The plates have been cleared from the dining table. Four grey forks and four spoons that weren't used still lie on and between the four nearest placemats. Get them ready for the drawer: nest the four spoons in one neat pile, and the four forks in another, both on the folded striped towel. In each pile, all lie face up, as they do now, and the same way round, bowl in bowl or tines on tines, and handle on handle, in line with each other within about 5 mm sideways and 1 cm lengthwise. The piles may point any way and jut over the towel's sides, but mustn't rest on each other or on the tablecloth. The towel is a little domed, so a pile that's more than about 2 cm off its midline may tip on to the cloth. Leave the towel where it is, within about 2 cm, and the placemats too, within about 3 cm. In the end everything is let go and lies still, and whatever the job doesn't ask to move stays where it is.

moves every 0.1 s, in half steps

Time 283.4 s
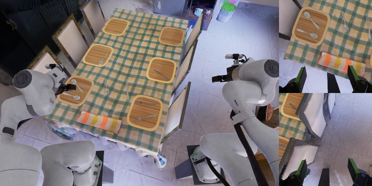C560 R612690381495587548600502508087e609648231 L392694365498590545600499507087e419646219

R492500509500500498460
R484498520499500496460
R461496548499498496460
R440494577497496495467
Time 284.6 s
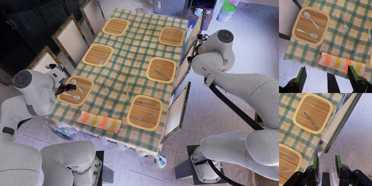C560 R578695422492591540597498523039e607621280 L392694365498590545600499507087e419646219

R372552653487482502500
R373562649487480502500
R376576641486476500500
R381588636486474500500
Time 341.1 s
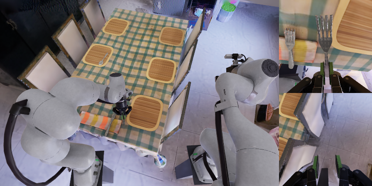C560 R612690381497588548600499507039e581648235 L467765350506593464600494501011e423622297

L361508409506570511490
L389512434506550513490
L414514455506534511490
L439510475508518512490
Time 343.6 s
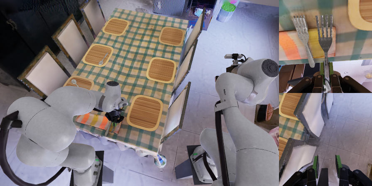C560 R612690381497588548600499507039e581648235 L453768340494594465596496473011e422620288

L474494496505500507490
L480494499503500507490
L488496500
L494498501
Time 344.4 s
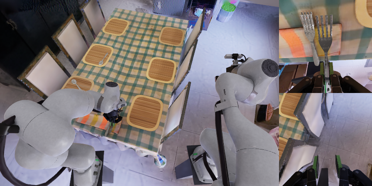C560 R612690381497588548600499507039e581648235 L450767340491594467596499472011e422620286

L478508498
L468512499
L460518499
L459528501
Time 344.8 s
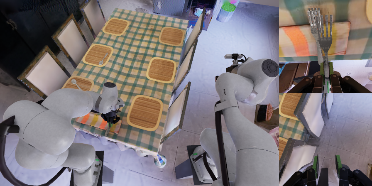C560 R612690381497588548600499507039e581648235 L445769340490594467596501473011e421620286

L463536502
L475540502
L486542502
L496540501495502495490
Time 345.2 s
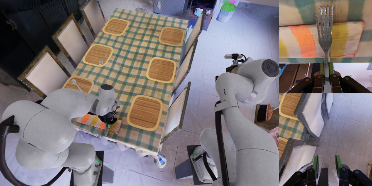C560 R612690381497588548600499507039e581648235 L440772339489594469596502474011e421620287

L502536502495502495490
L505530505495502495490
L505526505495500495490
L505522505495500495490
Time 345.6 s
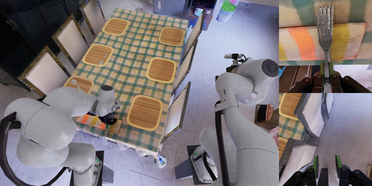C560 R612690381497588548600499507039e581648235 L440774339489594468596502473011e421620289

L503518505495500495490
L505518505494500497490
L505518505494500497490
L505518505494500497490
L505518505495500495490
L505518505495500495490
L505516505495500495490
L507514505494502497490
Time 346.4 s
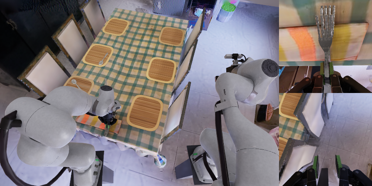C560 R612690381497588548600499507039e581648235 L440775339490594468597502474011e421620290

L507512505
L507512507
L509512508
L509512508
L509510508
L509510508
L509510508
L509510508
L509510508
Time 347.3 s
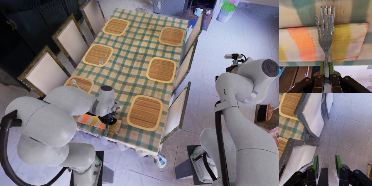C560 R612690381497588548600499507039e581648235 L440775339490594468596502473011e421621291

L507510505
L506510503
L504506503
hold
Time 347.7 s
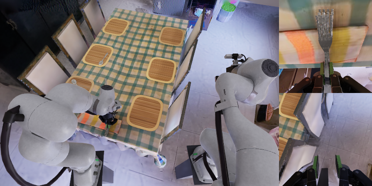C560 R612690381497588548600499507039e581648235 L441776340490593466596500473011e421621294

hold
hold
hold
hold
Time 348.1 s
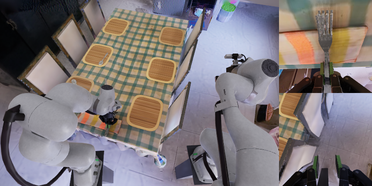C560 R612690381497588548600499507039e581648235 L441776340491593466596500473011e421621295

L500498500502500498529
L500498498502500498529
L500498498502500500529
L501498496500500500517
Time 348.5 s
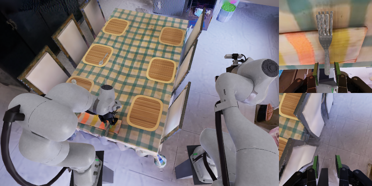C560 R612690381497588548600499507039e581648235 L441776340491594466596500473036e421621295

L501498496
L501498496
L501498496
L501498496
L501498496
L501498496
L501498496
L501498496
L501498496
L501498496
L501486496
L501474496
L495450517504500499500
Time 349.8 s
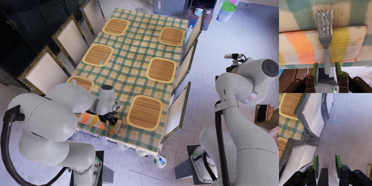C560 R612690381497588548600499507039e581648235 L441776340490593465596500472040e421621294

L493428541509500497500
L482424592519500495500
L473430631526500492500
L465448658530500491500
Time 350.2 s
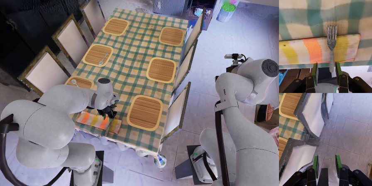C560 R612690381497588548600499507039e581648235 L439767353493596474596499472040e420620289

L454466673530500491500
L453482681532500491500
L456496685530502491500
L460510688528502491500
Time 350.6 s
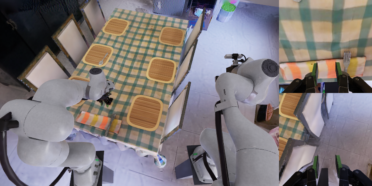C560 R612690381497588548600499507039e581648235 L432761378498600493596500471040e417621293

L461518690526502490500
L463522693526502490500
L462524696528502491500
L460524696528504491500
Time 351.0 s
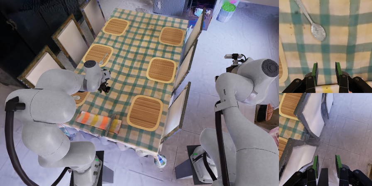C560 R612690381497588548600499507039e581648235 L427761405503600508595500470040e414624307

L460524696528504491500
L460524698528502491500
L462524698530502489500
L462526698530502489500
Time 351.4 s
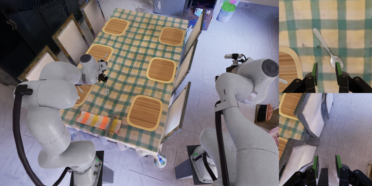C560 R612690381497588548600499507039e581648235 L421762431507597524594501467040e410632322

L464528699531500487500
L468530699529500485500
L472530702532500481500
L473532704532500479500
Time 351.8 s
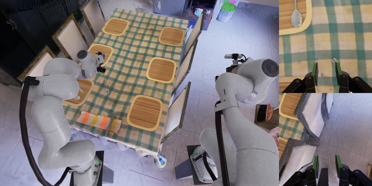C560 R612690381497588548600499507039e581648235 L414764457511592538594503465040e404644336

L471532706532500479500
L469536706532498479500
L469536706534498479500
L472540688532498479500
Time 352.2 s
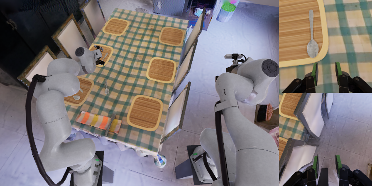C560 R612690381497588548600499507039e581648235 L410767483517585550593503463040e398661349

L473542668528496480500
L478540628521496481500
L482536594517496485500
L490524559511496486500
